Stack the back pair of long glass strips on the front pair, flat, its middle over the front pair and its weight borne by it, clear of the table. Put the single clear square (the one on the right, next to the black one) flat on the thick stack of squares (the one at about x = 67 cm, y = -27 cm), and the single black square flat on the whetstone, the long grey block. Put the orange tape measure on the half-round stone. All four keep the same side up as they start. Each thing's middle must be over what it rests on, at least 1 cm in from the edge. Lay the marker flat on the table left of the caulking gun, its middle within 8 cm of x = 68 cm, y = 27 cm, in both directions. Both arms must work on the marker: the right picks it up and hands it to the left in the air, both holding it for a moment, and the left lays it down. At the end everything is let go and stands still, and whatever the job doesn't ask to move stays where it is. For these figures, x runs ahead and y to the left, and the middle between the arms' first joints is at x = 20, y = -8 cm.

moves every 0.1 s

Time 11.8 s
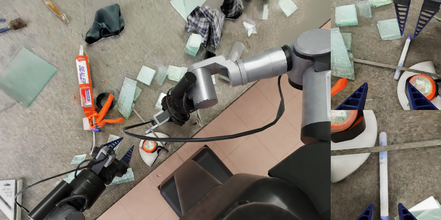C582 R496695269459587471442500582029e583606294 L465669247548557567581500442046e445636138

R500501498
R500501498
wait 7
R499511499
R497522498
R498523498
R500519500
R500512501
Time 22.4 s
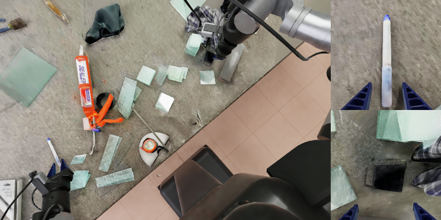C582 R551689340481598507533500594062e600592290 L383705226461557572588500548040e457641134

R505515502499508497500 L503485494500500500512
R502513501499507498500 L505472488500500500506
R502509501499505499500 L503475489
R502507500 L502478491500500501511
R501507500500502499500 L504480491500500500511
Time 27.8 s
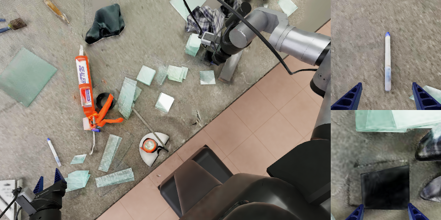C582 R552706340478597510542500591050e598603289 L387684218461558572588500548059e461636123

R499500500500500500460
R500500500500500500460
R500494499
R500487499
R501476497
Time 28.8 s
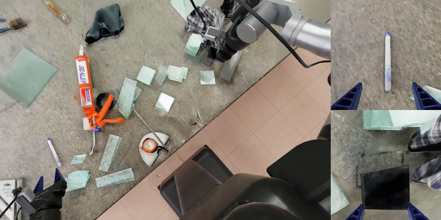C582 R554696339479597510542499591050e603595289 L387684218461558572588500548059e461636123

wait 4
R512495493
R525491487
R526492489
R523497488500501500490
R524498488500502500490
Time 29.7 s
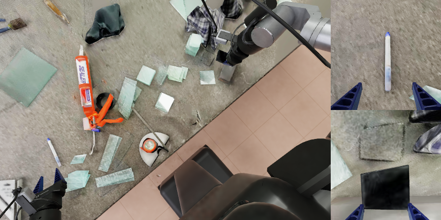C582 R564693334478597510543500590050e609586285 L387684218461558572588500548059e461636123

R520499491
R515501493
R514503494501501500490
R514503494
R509505495
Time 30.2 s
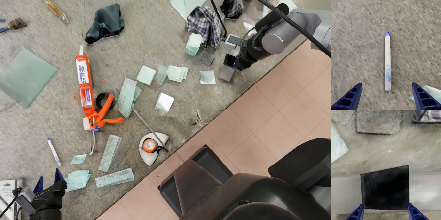C582 R572694330479597511545499590050e613581283 L387684218461558572588500548059e461636123

R507508497
R506508498500501500490
R505506499
R503506500
R502507501
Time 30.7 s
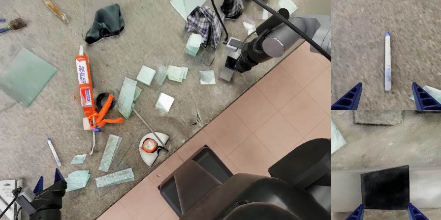C582 R573697329479597511545500589050e613583282 L387684218461558572588500548059e461636123

R502507501
R501505502
R500503502
R500501502
hold
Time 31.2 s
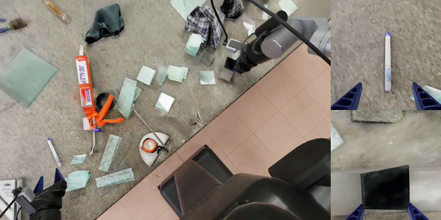C582 R574699329479597511545500589050e613585282 L387684218461558572588500548059e461636123

hold
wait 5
R500500500500500500517 L501485501
R500500500500500500517 L501470501
R500500500500500500515 L501466502500502501500
R500499500500500500507 L515478506496506498500
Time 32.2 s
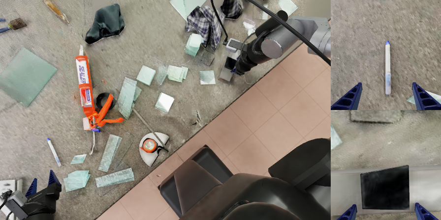C582 R574699329479597511545499589067e613584282 L388675218463559571589500546059e459634122

R500498500500500500505 L529487511492508496500
L527491512493508497500
R500485500 L527500512493508497500
R499472499 L531508512491509496500
R499473501 L528508511492508497500
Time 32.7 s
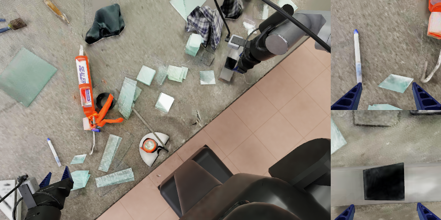C582 R574692329479597512545499589070e613578282 L403675223477572565594500534059e451632124

R491478495500499500500 L527508511492509498500
R484477492499497500500 L531510512490510497500
R485482494 L524506510493508498500
R481493493500495501500 L524506510492509498500
R473499488500492500500 L530511510488511498500
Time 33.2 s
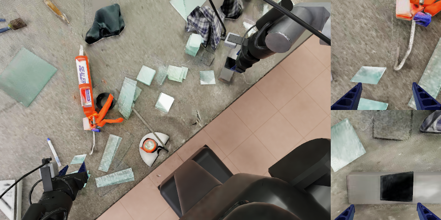C582 R566685326479597510540499592070e612573283 L416679228490583555598500518059e444631131

R479500490500495501500 L520506509492507499500
R480501491500493501507 L518506508492507499500
R477503490500489500507 L524509508488510499500
R471504487499486501507 L528509511487513499500
R474505489499485501500 L526510510487513499500
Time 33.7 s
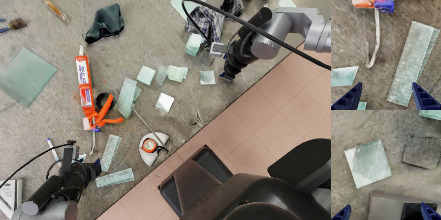C582 R554687321476597506521500598079e611579284 L428684231499593538600500501059e436631145

R478507490500485501506 L524511509486512500500
R481507492500486501500 L522511508486512501500
R490505495499493500500 L512506506492507501500
R492506497500494500500 L509506504493507501500e488489519
R493508497500492500500 L509509502490509501505e486486524
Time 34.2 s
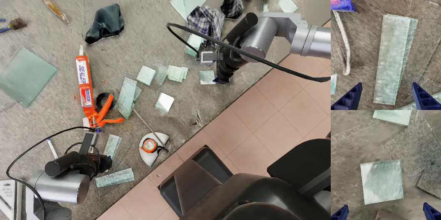C582 R547690318474597501502500600083e609587286 L436689234503598519599500484060e432629160

R493507496499494500500 L507507503492508502500
R496507499500496500500 L506507502493506502500
R498507499500496500500 L505508501492507502500
R499507498500497500500 L504507501493506501500e491486519
R499505499 L503505501495505501500e489484515
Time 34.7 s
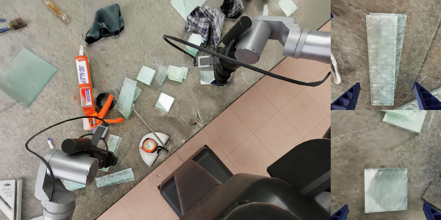C582 R545694317474597499494500600083e607591286 L438692234502600506596500472064e429625170

R499505499 L499505500496504502500
R499505500500499500500 L501505501497503501500
R500505500 L502506501497503501500
R500505501 L501505500497503501500e494490509
R500503500 L502502500e493489506
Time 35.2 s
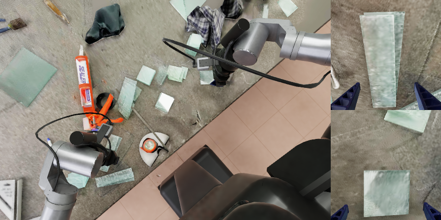C582 R545696317474597498493500600083e607593286 L438695234500600500595500467064e427622174

L498500500
hold
hold
hold
R501510500500501500500 L499511501
R502522500500502500500 L498522501500499500500
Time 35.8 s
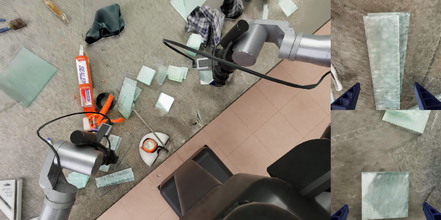C582 R545699317474597499494499600083e606594286 L437698235500600500595500467064e427622174

R502524499499503500500 L499525499
R502519499 L501521499
R501512501 L501514500
R501508500 L502509499
R500504500500501500460 L501504500500500500460
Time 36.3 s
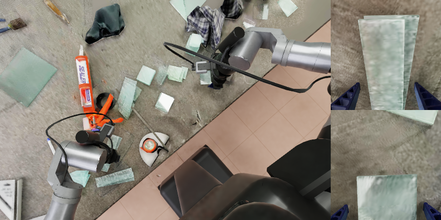C582 R545706317474597499496500600077e605600286 L437706235500600500595500468057e429624175

R500501500500501500460 L501502500500500500460
R500500499500500500460 L501501500500500500460
R500500500500500500460 L501501500500500500460
R500500500500500500460 L501501500500500500460
R501501500500500500460 L501501500500500500460
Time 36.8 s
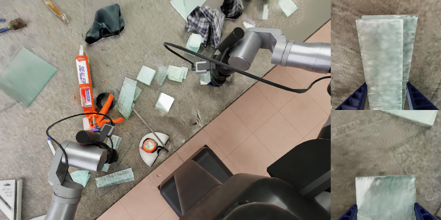C582 R545706317474596499496500600064e605599286 L437706235500600500595500468046e429624175

R501493500 L501494500
R501486500 L501487500
R500475500 L500475501e489486501
R500469499 L500467502e487481502
R500480500 L499478502
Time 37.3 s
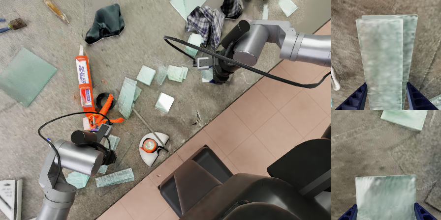C582 R545696317474596500496500600064e607593286 L438697235500600500595500469046e426620175

R500494499 L500492502
R501500498
hold
hold
hold
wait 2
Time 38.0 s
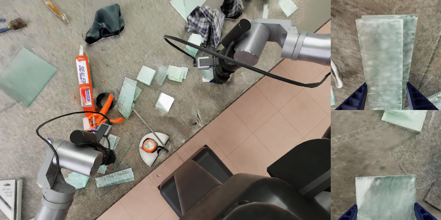C582 R545696317474596499496500600064e606593286 L438695235500600500595500468046e425619174

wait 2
R485497501500501500490 L502500492500506500490
R471494501 L504500483500511500490
R464492502500501501490 L506502480500511499490
R465496502500503500490 L506502483500511499490
R464499503501504500490 L506501484500512500490e493491488
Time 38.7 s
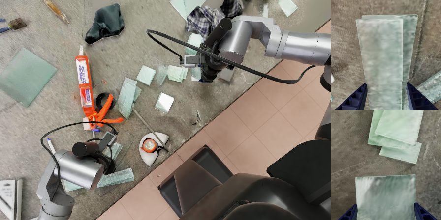C582 R531694317475597500501500600064e599598290 L439695227500600500588500452046e423618168

R462499501500504501490 L506501484500512500490e493490489
R476499501 L503501490500508500490
R476500502500503500490 L504501490500508500490
R470501503501506499490 L504501487500510500490
R460499501501506501490 L504501484500512500490
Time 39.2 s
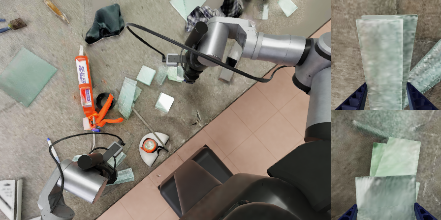C582 R516694318474597502509500600064e588605292 L441695221500600500578500437046e421614163

R476499502500503501490 L503501490500507500490
R476499502500504500490 L504501491499507500490
R470500502500507499490 L504501490500511500490
R460499500500506501490 L504501487500512500490
R477500502501504500490 L502501491500507499490
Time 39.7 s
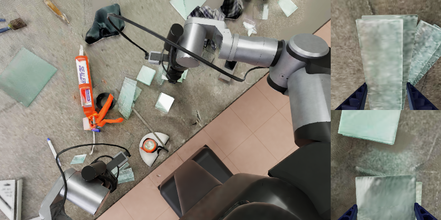C582 R501693318474597504519500598064e575610294 L442695216500600500566500425046e420612159

R477500502501504500490 L503502492500508499490
R470500502500507500490 L503502489500511500490
R465499501500507501490 L504503488500512500490
R467499503500507500490 L504506488500514500490
R469500502500508500490 L504508489500515500490
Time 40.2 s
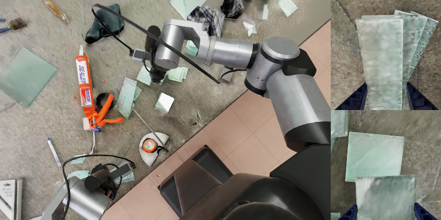C582 R487693319475597507531501595064e561612293 L443697211500600500548500412046e419610155

R478499501501505500490 L503506492499510500490
R484502501501504500490 L502507495500510500490
R483503502500505500490 L501509497500513500490
R483502501500503500490 L501508496500511500490
R488504502 L500507498500506500490
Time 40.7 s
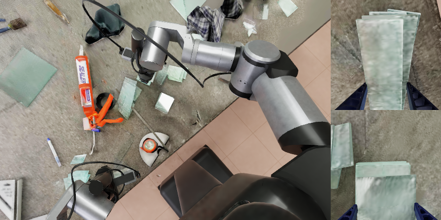C582 R478695319476597509538500593064e551613291 L444700209500600500530500405046e419610154

R492507501500501500490 L500507498
R494508500 L501507499500502500490
R494506501501501500490e493506495 L502506500
R496505501 L501505500
R498505499 L501505500
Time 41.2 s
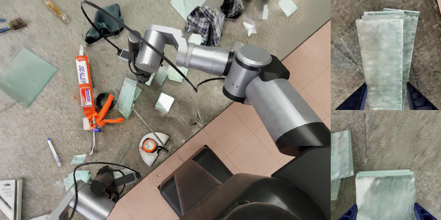C582 R476698320477597510539500592064e548614289 L444702208499600500528500404046e419611154

R499506500 L501505500
R498506499 L501505499
R499505500 L501504499
R499503500 L502503500
R499501500 L502502500
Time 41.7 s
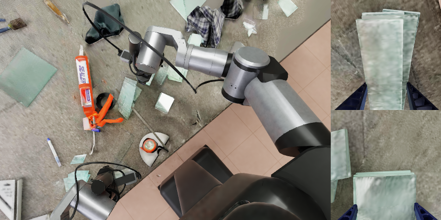C582 R476700320477597510539500592064e547615289 L444703208499600500528500404046e420612154

hold
hold
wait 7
R499501500500500500517 L500501501500500500517
R499502500500500500517 L500501501500500500517
R500500500500500500519 L500499500500500500519
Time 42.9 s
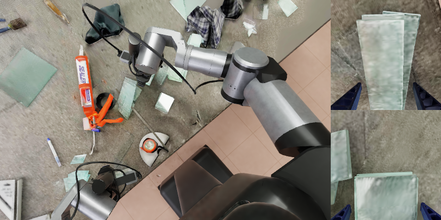C582 R476700319476597510539500592080e547615289 L444704208500600500528500404062e420611154

R500497500500500500507 L499498500500500500507
R502477500 L497478499
R505458500 L495458499
R506451499500500501505 L489452500501501500505
R509454495500500501505 L487456499500501500505
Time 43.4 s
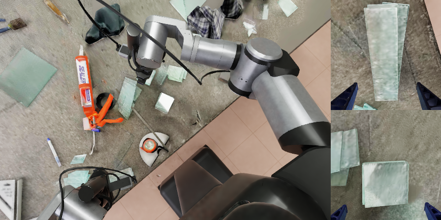C582 R479685318477597510540500592087e552611293 L442689207501600499528499404070e417603152

R511461495 L486462498
R509466495 L488466499
R505480498 L492481499
R501492500 L496494501
hold
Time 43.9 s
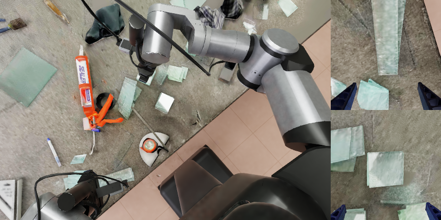C582 R481675317476597510539500592089e557606295 L438679207500600500528500404072e415595150

hold
hold
hold
hold
hold
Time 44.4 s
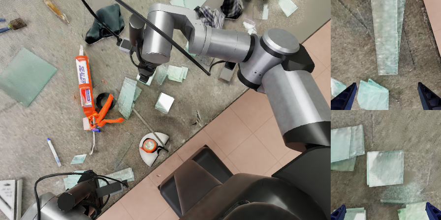C582 R482674317476597510539500592089e557606295 L438679207500600500527500404072e415595150

hold
hold
hold
hold
hold
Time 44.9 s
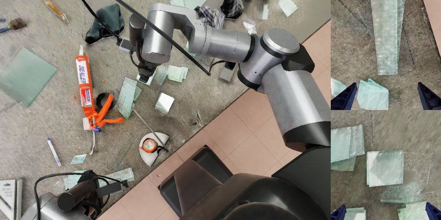C582 R482674317476597510539500592089e557606295 L438679207500600500527500404072e415595150

hold
hold
hold
hold
hold
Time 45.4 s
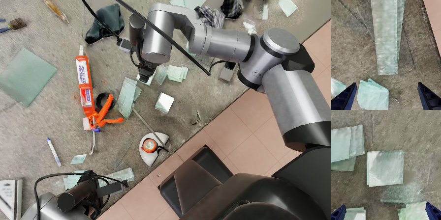C582 R482674317476597510539500592089e557606295 L438679207500600500527500404072e415595150

done
